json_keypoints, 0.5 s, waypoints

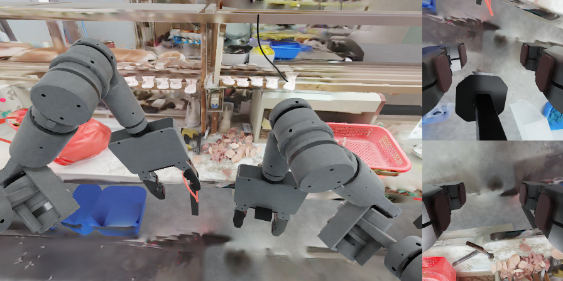R 407 -147 102, 16 -5 -99, 27 96 0, 101. L 484 103 183, 21 -19 -96, 10 -97 21, 102. Base. Camera 56 3 701, 80 0 -60, 0 -100 1
{"right": {"points": [387.2, -141.7, 220.1, 390.4, -205.7, 101.9, 423.0, -89.2, 101.7]}, "left": {"points": [459.1, 125.8, 298.2, 490.4, 43.8, 196.2, 477.7, 162.3, 170.0]}, "base": [0.0, 0.0, 0.000]}

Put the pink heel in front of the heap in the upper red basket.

{"right": {"points": [387.1, -141.9, 220.0, 390.3, -205.9, 101.8, 422.9, -89.4, 101.6]}, "left": {"points": [459.1, 125.8, 298.0, 490.5, 43.9, 195.9, 477.7, 162.3, 169.8]}, "base": [25.7, 0.6, 0.008]}
